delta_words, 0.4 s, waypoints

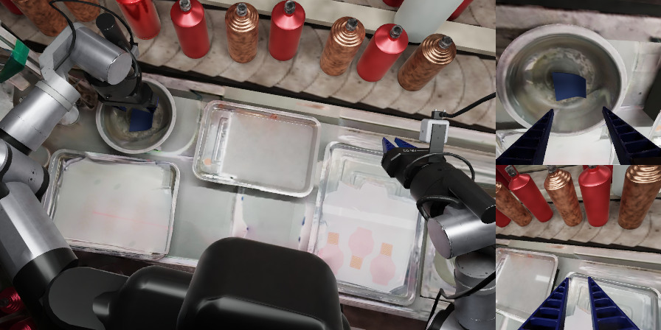R 304 844 225, -17 67 72, 98 21 4, 27. L -273 978 341, 4 100 0, 99 -4 -11, 69. Camera 1076, 0 98 20, 100 0 0

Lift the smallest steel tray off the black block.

R left 37 down 38 near 1 tipnear 15 ccw 1 tipleft 5 close 1 L right 50 up 17 near 24 tipnear 2 cw 1 tipright 9 close 11
